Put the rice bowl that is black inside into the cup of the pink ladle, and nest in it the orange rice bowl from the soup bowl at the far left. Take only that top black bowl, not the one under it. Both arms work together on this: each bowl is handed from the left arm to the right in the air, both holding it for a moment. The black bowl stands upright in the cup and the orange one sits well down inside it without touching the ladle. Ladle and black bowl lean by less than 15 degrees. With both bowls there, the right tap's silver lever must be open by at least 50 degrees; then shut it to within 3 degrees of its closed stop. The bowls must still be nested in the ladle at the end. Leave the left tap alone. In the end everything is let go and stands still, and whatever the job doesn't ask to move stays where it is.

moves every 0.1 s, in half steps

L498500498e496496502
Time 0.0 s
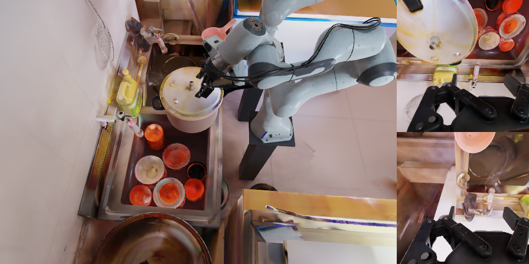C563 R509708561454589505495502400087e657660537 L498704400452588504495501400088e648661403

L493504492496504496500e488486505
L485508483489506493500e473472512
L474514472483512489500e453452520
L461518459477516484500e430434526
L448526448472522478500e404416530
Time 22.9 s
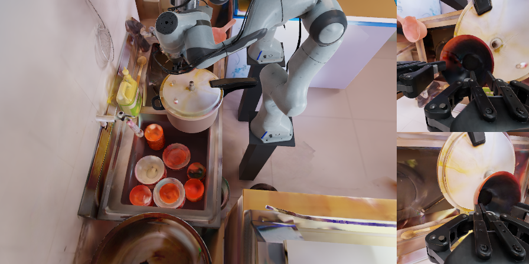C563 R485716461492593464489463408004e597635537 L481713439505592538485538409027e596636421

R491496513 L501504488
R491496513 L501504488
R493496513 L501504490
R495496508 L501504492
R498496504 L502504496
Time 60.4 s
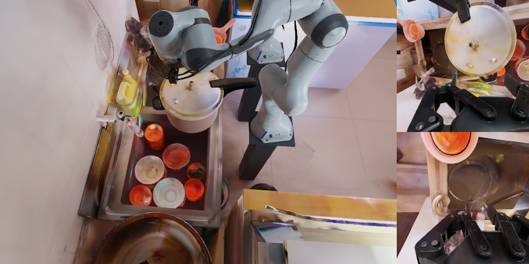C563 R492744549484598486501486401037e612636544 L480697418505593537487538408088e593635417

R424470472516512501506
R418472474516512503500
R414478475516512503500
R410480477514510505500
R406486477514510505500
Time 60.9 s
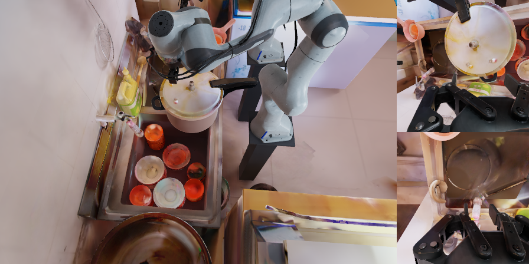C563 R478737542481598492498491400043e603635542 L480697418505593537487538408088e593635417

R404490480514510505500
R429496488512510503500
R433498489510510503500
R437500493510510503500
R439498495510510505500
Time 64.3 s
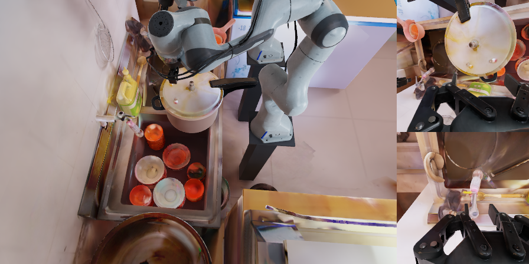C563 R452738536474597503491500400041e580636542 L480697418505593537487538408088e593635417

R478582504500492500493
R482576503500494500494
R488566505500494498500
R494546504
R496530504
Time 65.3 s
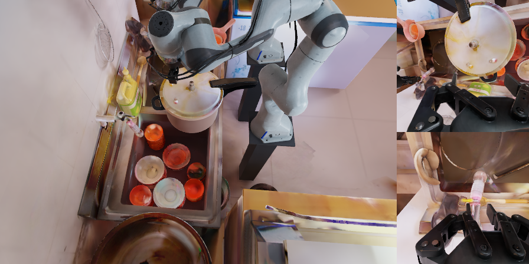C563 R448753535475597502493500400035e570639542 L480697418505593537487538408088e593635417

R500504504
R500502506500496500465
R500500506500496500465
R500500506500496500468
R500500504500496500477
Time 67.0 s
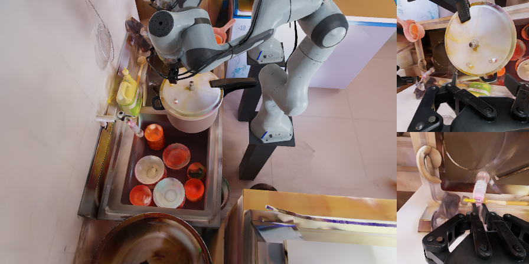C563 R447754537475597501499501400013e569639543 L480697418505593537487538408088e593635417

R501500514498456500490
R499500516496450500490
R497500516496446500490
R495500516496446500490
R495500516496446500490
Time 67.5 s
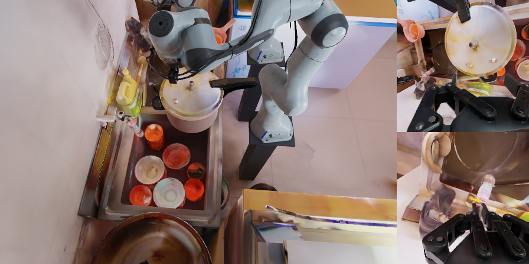C563 R447754541475597493531501405013e569640544 L480697418505593537487538408088e593635417

R493500515498444498490
R493500515498444496490
R491500513498444496490
R489500513496444496490
R492500507496460496490
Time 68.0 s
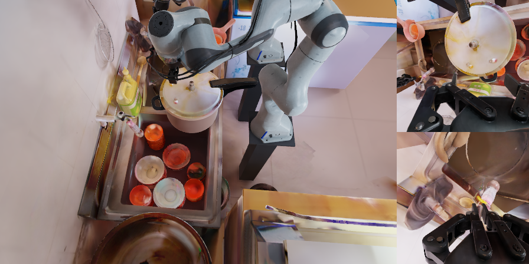C563 R445754544478597486561503421013e566641546 L480697418505593537487538408088e593635417

R492500505496462494490
R492500505496460494490
R494500504494464494490
R492500503494462494490
R490500503494458494490
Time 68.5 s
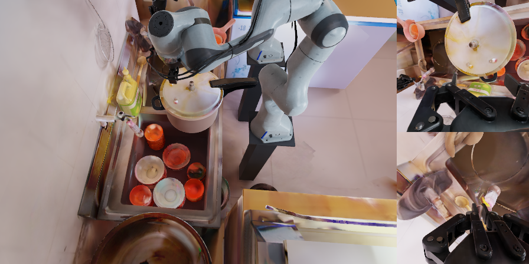C563 R443754546482597483578503438013e563642548 L480697418505593537487538408088e593635417

R492500501494466494490
R496500498494478494490
R500500496494488496490
R502500494494494496490
R504500494494498496490
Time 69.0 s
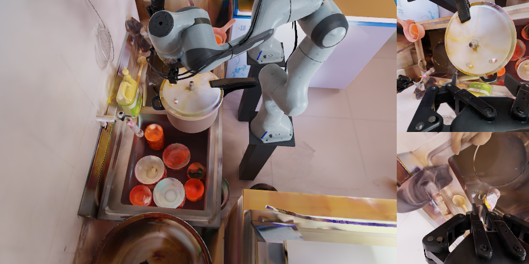C563 R442754547485597481585503448013e561644549 L480697418505593537487538408088e593635417

R504500494494498496490
R504500494494500496490
R504500494494500496490
R504500494
R504500494
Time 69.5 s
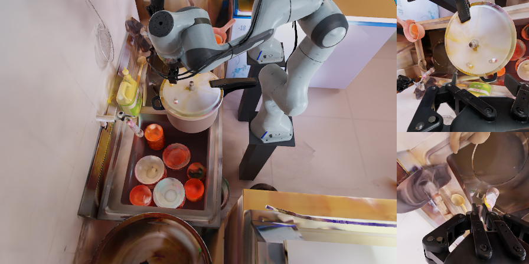C563 R442754547486597478585500448013e560644550 L480697418505593537487538408088e593635417

R504500494
R504500494
R504500494
R504500494
R504500494
R504500494
R504500494
R504500494
R504500496
R509500491500516500490
R513500487500532500490
R519500482500548500490
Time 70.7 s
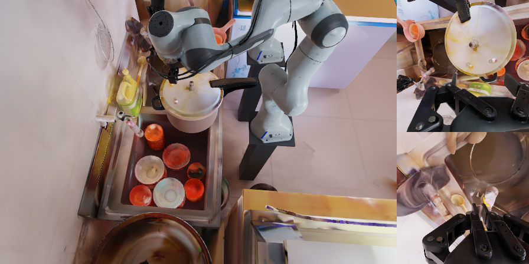C563 R443754546486597478582498442013e561644549 L480697418505593537487538408088e593635417

R521500480502556502490
R518500478504560504490
R518500478506560504490
R516500479506560506490
R514500477508560505490
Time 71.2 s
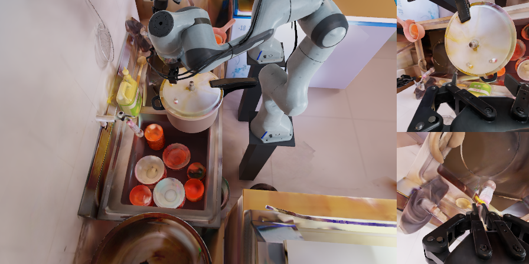C563 R446754543482597482557496418013e565641547 L480697418505593537487538408088e593635417

R512500477508558505490
R510500477509558507490
R508500477507556508490
R506500477507556508490
R504500478507556508490
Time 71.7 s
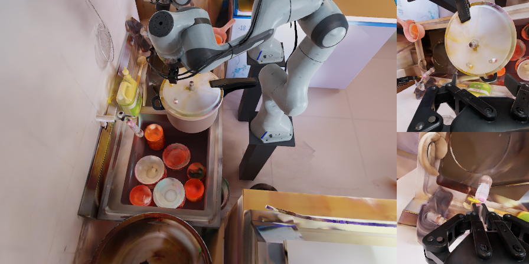C563 R447754540479597491523496403013e568640544 L480697418505593537487538408088e593635417

R504500478507556508490
R502500480507550508490
R501500482507544509490
R501500486507534509490
R499500490507526509490
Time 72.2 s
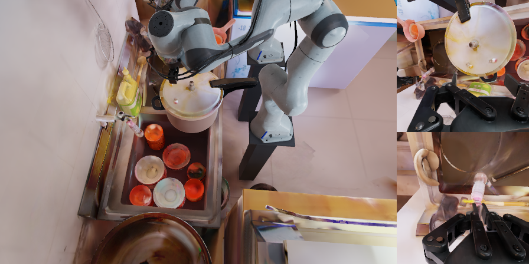C563 R448754536478598499495498400013e568640543 L480697418505593537487538408088e593635417

R499500492507518509490
R499500492505516508490
R499500492503512508490
R499500492503510508490
R499500492503508508522
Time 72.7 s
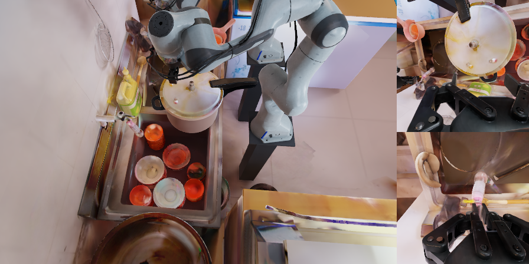C563 R448754536478597502489499401013e568640542 L480697418505593537487538408088e593635417

R499500492503508508522
R499500492503506508522
R498498498503504508514
R495494508505502508505
R497494514502502506500
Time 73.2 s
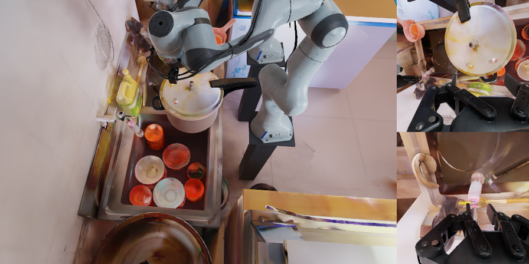C563 R448755534476597503487499401035e569640542 L480697418505593537487538408088e593635417

R499492510
R500492506
R502494502
R502496500
hold
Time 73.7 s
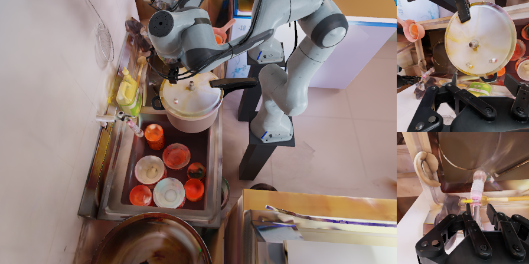C563 R447754535474597503486500401035e570639542 L480697418505593537487538408087e593635417

hold
R504486502500494500505
R508468503500488500505
R518438505500484500521
R529412506500484498517
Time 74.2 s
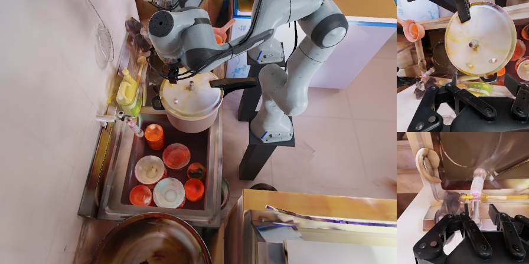C563 R447751535473596503489500401042e571639542 L480697418505593537487538408087e593635417

R536404503500488496527
R538406501498490494518
R530436498498492494510
R522468496496494494500
R514494495496494494500
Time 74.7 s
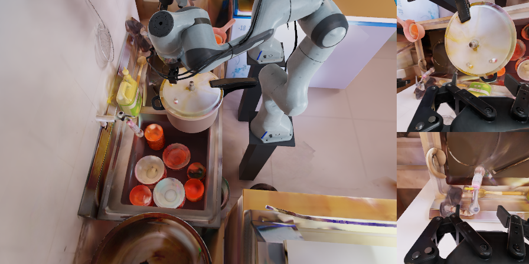C563 R451735537471596504492502400070e583636542 L480697418505593537487538408087e593635417

R509506493495494492500
R508508493495494492500
R506506494496496494500
R502502496496496494500
hold
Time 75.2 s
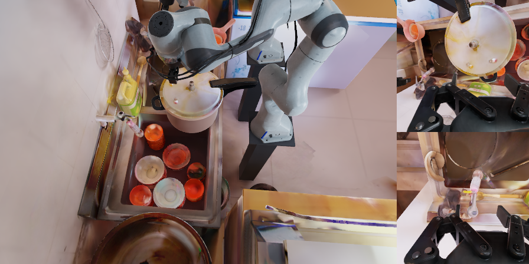C563 R453736536474596502494500400070e583636542 L480697418505593537487538408087e593635417

hold
R492498501
R492498501
R492498499
R494500498
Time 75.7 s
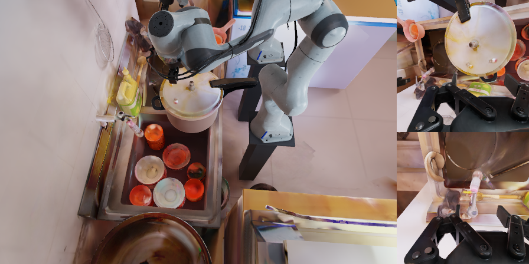C563 R453735536474597501494500400070e583636542 L480697418505593537487538408087e593635417

R496502498
hold
hold
hold
hold
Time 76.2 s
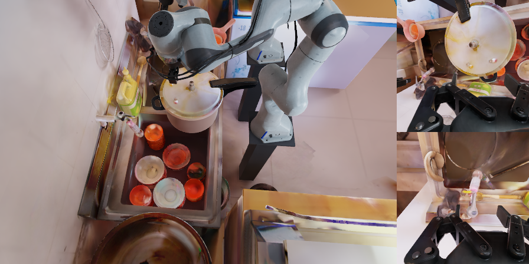C563 R452736536475597501494500400070e582636542 L480697418505593537487538408087e593635417

hold
hold
hold
hold
hold
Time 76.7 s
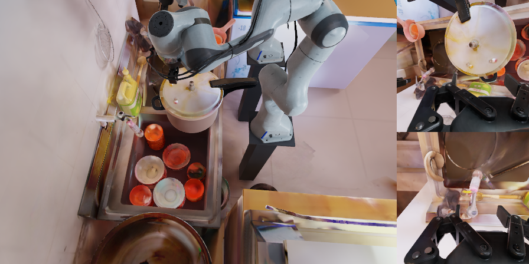C563 R452736536475597501494500400070e582636542 L480697418505593537487538408087e593635417

hold
hold
hold
hold
hold
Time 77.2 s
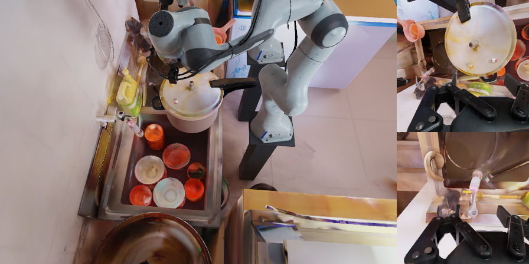C563 R452736536475597501494500400070e582636542 L480697418505593537487538408087e593635417

done
